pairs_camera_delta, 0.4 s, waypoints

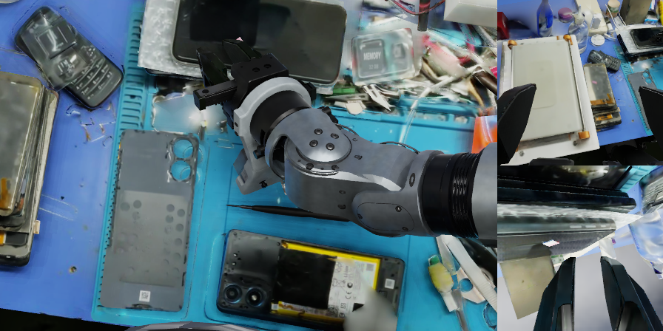R -27 -97 797, -47 -57 68, -88 31 -36, 19. L -299 43 583, 28 -70 65, 94 34 -4, 82. Camera 860, 1 -9 -100

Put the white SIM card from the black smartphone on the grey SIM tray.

R: position x=-21 y=-7 z=-11 rotation rx=-14.0 ry=-19.3 rz=+13.0 grip=+1 | L: grip=+1
